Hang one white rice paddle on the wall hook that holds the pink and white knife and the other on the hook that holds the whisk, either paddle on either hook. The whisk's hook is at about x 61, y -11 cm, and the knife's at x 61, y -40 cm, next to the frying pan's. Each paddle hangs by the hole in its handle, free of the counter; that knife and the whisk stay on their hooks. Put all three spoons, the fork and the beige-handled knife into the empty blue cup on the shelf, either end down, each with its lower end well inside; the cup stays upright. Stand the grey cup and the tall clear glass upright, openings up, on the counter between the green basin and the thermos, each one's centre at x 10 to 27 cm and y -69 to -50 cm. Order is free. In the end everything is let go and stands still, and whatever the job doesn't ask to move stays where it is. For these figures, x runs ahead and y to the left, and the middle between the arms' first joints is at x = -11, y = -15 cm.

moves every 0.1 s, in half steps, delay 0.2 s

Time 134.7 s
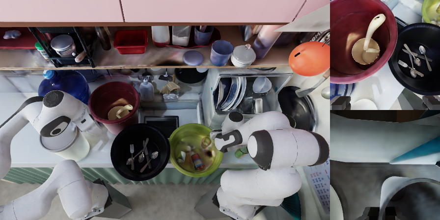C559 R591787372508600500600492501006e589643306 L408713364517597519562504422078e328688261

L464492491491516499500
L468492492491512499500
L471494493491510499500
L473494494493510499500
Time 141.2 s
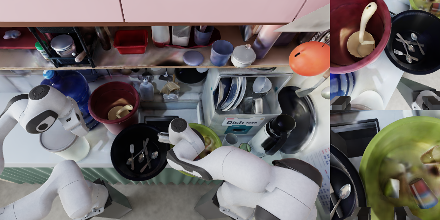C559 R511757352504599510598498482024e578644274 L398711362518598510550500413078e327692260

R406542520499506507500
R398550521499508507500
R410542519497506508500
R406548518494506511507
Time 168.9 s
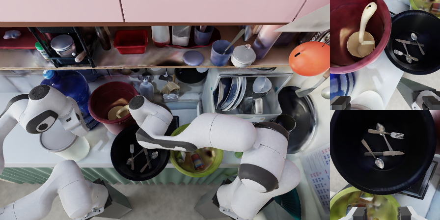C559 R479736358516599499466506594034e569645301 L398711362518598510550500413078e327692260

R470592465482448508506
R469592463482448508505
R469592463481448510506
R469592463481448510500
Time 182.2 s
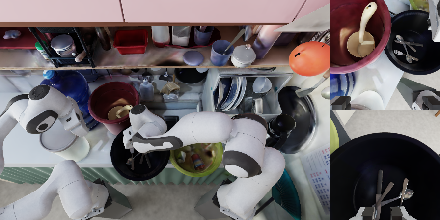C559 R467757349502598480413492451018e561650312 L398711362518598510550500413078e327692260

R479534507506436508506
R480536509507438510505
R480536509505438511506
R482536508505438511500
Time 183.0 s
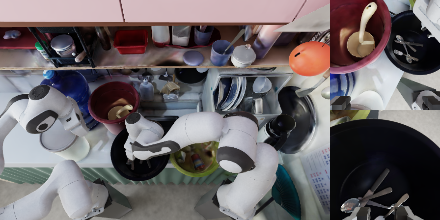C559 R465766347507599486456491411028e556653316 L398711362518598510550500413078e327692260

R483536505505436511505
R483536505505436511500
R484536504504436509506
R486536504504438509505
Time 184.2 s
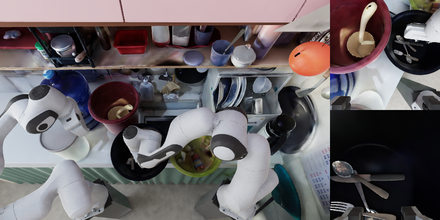C559 R462779345506600499542497409042e555661329 L398711362518598510550500413078e327692260

R486522502497462508500e536568600
R486518502499462507500
R484518503498462505506
R482518503496462506506e547610615
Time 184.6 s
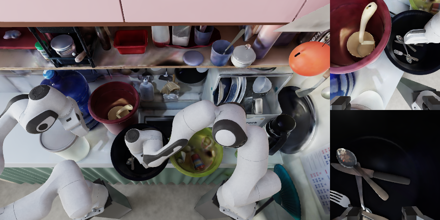C559 R461783344503600501559499420042e559668342 L398711362518598510550500413078e327692260

R480518504496462506505e556640626
R479514507492472508500
R478510509491484508500
R479506513491494508500
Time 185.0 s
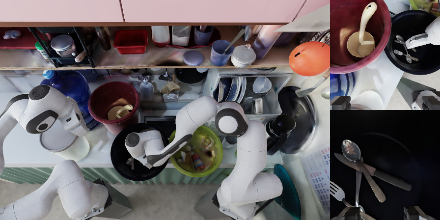C559 R461785342503600504574500432047e564678353 L398711362518598510550500413078e327692260

R484500513495496504500
R486494513
R488490514
R492490512
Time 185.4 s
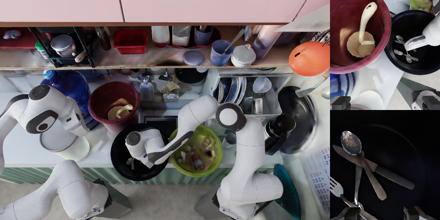C559 R460787343501600500574499433047e566686359 L398711362518598510550500413078e327692260

R496496510
R501502506
R503504501
R501504497
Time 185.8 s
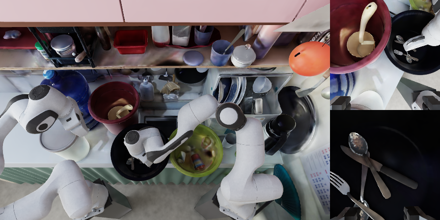C559 R459785344500600501575500434047e567687360 L398711362518598510550500413078e327692260

R501502497
hold
hold
hold
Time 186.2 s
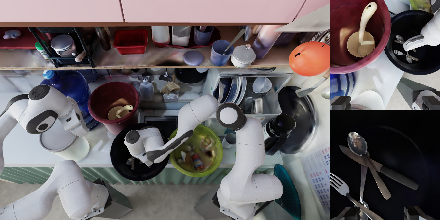C559 R459786344500600500575500434047e567688361 L398711362518598510550500413078e327692260

R502498499500538500500
R502498499500576500500
R502498499500610500500
R502498499500628500500
R500498500503636501500
R498498501503638501500
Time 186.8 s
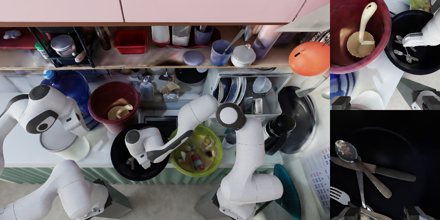C559 R459786344501600499543499410047e567688360 L398711362518598510550500413078e327692260

R498496501504638500500
R500494500504640500500e467426442
R501494502506640499496e464422437
R502492504508642499500
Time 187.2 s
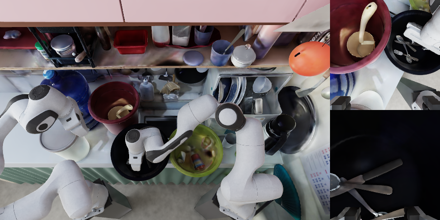C559 R459787343501600497479497402047e565685358 L398711362518598510550500413078e327692260

R502488506508642499495
R504486505508642499500
R504488505506642499495
R504490505507642501495
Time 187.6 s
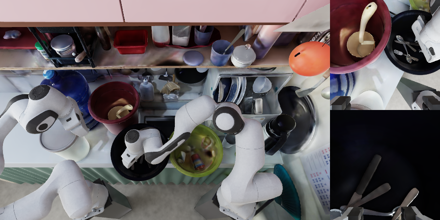C559 R458787343501600497423499437041e561679353 L398711362518598510550500413078e327692260

R504490505507642501494e470434428
R504488505507642501500e470434424
R504508505507604501500
R502528506510566502500
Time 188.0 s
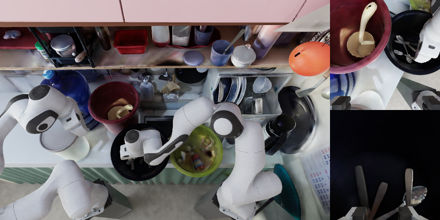C559 R458788342502600496400502499027e558675348 L398711362518598510550500413078e327692260

R502548504508536503500
R501562502506524504500
R497548503504516505500
R494546501502512506500
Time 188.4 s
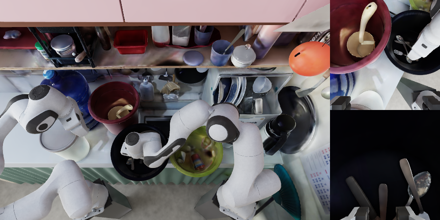C559 R459794342503600499402503522029e554674345 L398711362518598510550500413078e327692260

R490542502501512506500
R486540504503512507500
R483532507503512507500
R482528508503510507500
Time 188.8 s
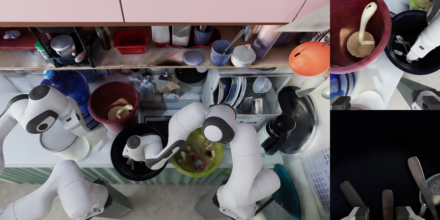C559 R460801341503600499403504523029e551677346 L398711362518598510550500413078e327692260

R482524508503510507500
R482522510503510507500
R482520510503510507500
R482520510503510507500
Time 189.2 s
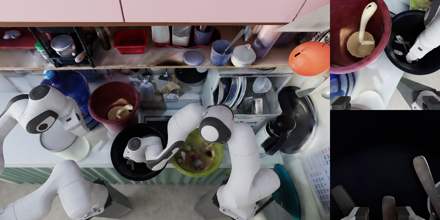C559 R460805341503600499403503523029e549679346 L398711362518598510550500413078e327692260

R482520510503510507500
R482516510501510508500
R482510510501510508500
R482506510503510507500
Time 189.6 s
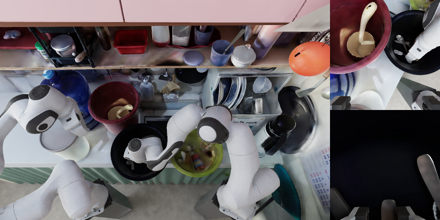C559 R460808341503600499403503523029e548681347 L398711362518598510550500413078e327692260

R483502511503510507500
R485500511502510506500
R489498509502508506500
R492498506502506504500
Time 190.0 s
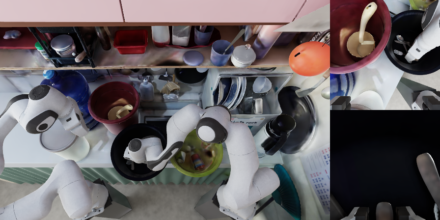C559 R459808341502600499403502524029e548682347 L398711362518598510550500413078e327692260

R497498503
hold
hold
hold
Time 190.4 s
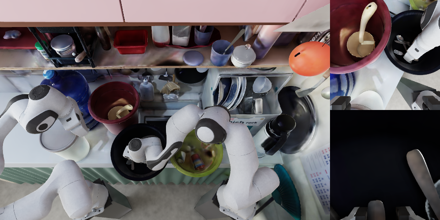C559 R458809342500600499404500527029e547682347 L398711362518598510550500413078e327692260

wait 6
R502498499500500500495
R502498499500500500495
R502498499500500500493
R504498498500500500493
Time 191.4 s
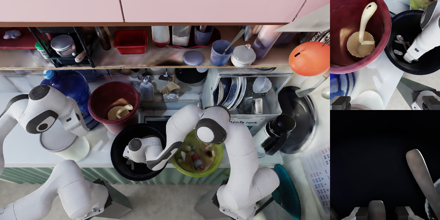C559 R458808342500600500404500527018e547682347 L398711362518598510550500413078e327692260

R504500498500500500493
R504500498499500498494
R504500498499500498495
R502500499500500500495
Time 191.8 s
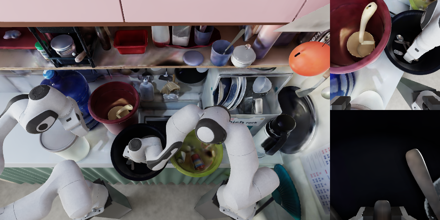C559 R458808342500600500404500527016e547682346 L398711362518598510550500413078e327692260

R502478499500500500506
R502456499
R502416504
R504380505
R510356509
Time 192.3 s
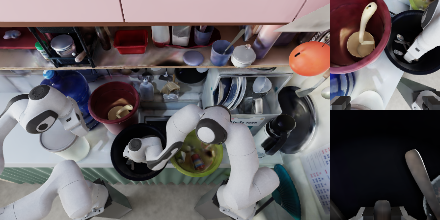C559 R457805342499600500404499528016e549679345 L398711362518598510550500413078e327692260

R516344513
R527342517502504495500
R532346519504508494500e565404427
R542350528507520495500e565404412
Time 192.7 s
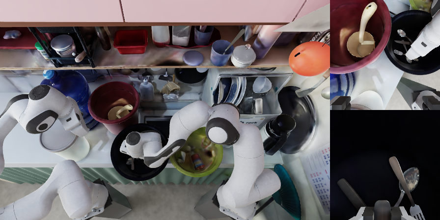C559 R456784344497600500405497530016e556668340 L398711362518598510550500413078e327692260

R549354534511528495500
R556356539514536496500
R559358542516540496500
R562360543516546496500
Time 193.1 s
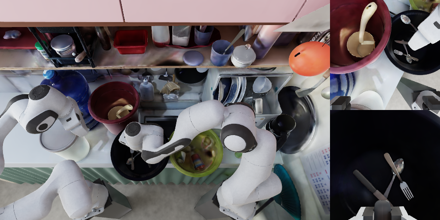C559 R459763349496600504409495542016e564656329 L398711362518598510550500413078e327692260

R561362541516548496500
R548402525513536495500
R534442509510520493500
R524478494504508494500
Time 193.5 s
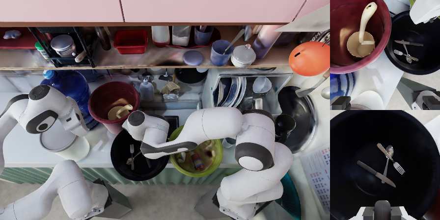C559 R466743357497599512421490560016e570647313 L398711362518598510550500413078e327692260

R515498489498504496500
R509502492497504497500
R504502494
R502498495
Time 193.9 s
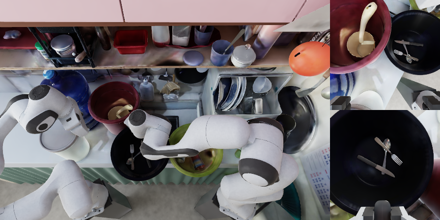C559 R468741357499599516423489563016e571645305 L398711362518598510550500413078e327692260

R500498496
R498496496
R497496499
R497496499
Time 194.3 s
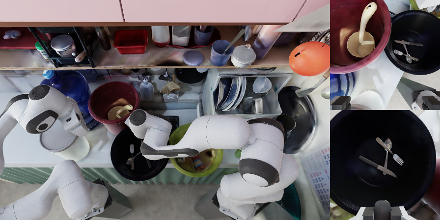C559 R469741356500599514424490564016e571645305 L398711362518598510550500413078e327692260

R498496501
R496496502
R496496502
R498496501
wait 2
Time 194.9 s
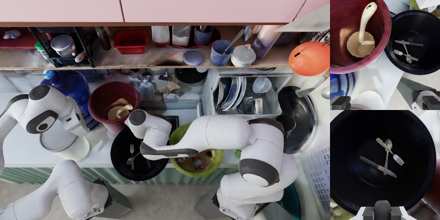C559 R469740356500599514424491564016e571645305 L398711362518598510550500413078e327692260

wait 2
R514474507506510508500
R525446513512522519500
R541420524524532525500
R555406531536538528500
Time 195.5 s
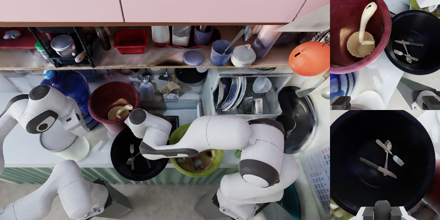C559 R468738356497599511427490568016e571645299 L398711362518598510550500413078e327692260

R564402534542540528500
R567400530543542530500
R568400528541542530500
R567402526537542532500
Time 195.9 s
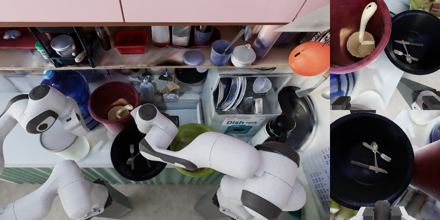C559 R473725360487596524444473578016e571645278 L398711362518598510550500413078e327692260

R567404524536544533500
R564406523535544535500
R563408521535546535500
R563408521533546536500
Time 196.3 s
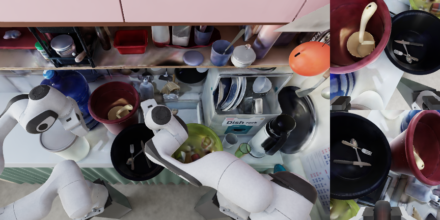C559 R481710365480589541466455582016e574649260 L398711362518598510550500413078e327692260

R563408521532546534500
R561408522532544534500
R562406524532544534500
R564406527533546536500
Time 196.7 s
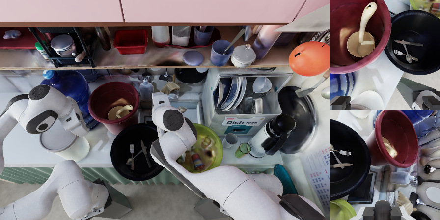C559 R488696367477579557492441580016e575655248 L398711362518598510550500413078e327692260

R565406529533546536500
R565406529533546536500e476554443
R565406529530546535500
R566404526530546535500
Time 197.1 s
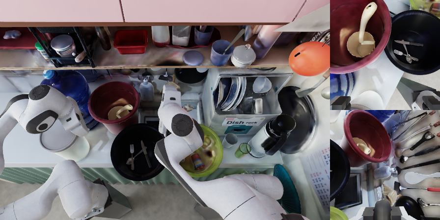C559 R495682371479567571518432571016e573661239 L398711362518598510550500413078e327692260

R564402527532546534500
R562400528532546534500
R559396527532546534500
R557394528532546534500
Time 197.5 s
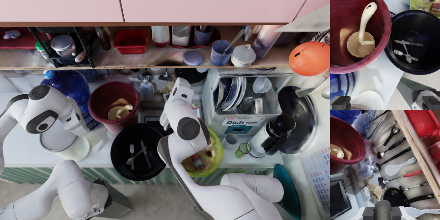C559 R503669374485555582544429555016e567668234 L398711362518598510550500413078e327692260

R557394528532546534500
R557394526532544534500
R557394526532544534500
R558394523529544533500
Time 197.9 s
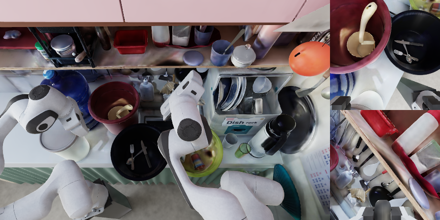C559 R510654378497542591565432534016e557675232 L398711362518598510550500413078e327692260

R557394521529546533500
R557394521529546533500
R556394520527546534500e421528544
R556394520527546534500e424524552
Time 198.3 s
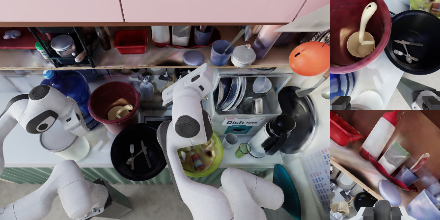C559 R518640382510530595580441511016e546680236 L398711362518598510550500413078e327692260

R557394517527546534500
R560390518529546533500
R546418511523534523500
R532446504516522513500
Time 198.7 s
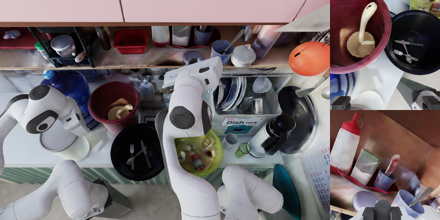C559 R525627385525522594589456487016e536683242 L398711362518598510550500413078e327692260

R519470498509514507500
R514484492506508504500
R511486491505506502500
R514486492505506502500
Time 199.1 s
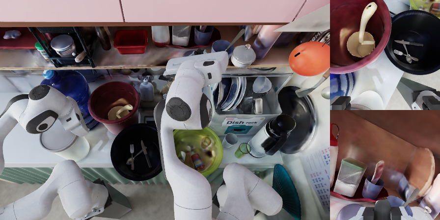C559 R527622387531519593590461479016e531684247 L398711362518598510550500413078e327692260

R513488495503506501500
R510492498
R506496499
hold
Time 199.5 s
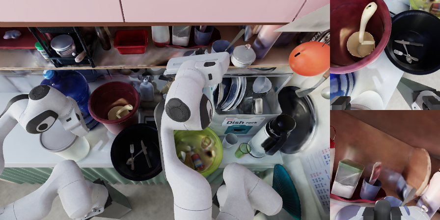C559 R528620386533518593589462476016e531685247 L398711362518598510550500413078e327692260

hold
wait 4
R514474507511508511500
R531446513519518520500
R548422516531522528500
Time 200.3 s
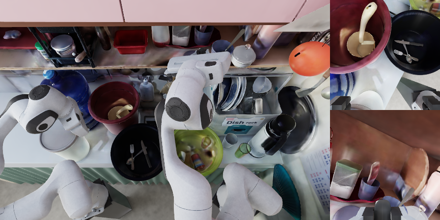C559 R529619386534517592589463474016e530685249 L398711362518598510550500413078e327692260

R555408518537524532500
R557410517542518532500
R555414516548510532500
R556428530546504526500
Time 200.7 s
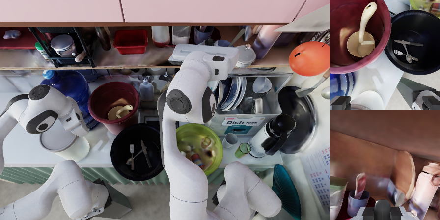C559 R537608388544509590589482459016e526685256 L398711362518598510550500413078e327692260

R562440543542500523500
R548460541533498516500
R544476553522496510500
R537490567514494507500
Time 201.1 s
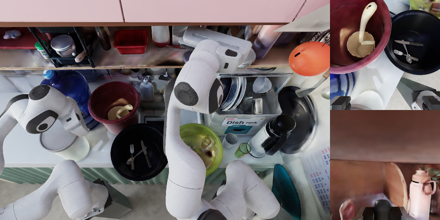C559 R546598392547496588588501453016e522684264 L398711362518598510550500413078e327692260

R535498577509492505500
R536500585506492504500
R533498577503492503500
R527496569503490503500e524452536
